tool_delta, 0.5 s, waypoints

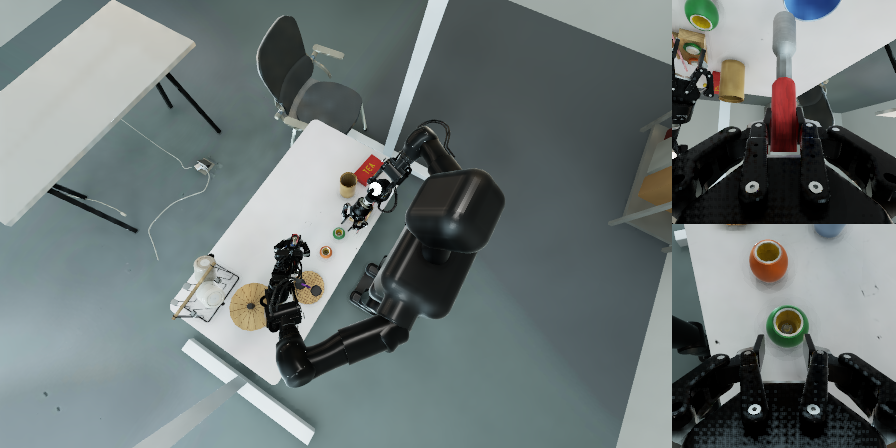R 51 1210 367, -48 80 -38, -65 -3 76, 43. L -154 1034 264, 8 61 79, -99 -2 11, 26. Camera 1297, 0 95 30, 100 0 0

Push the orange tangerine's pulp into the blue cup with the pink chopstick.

R436511457508489490492 L502537506497500498480
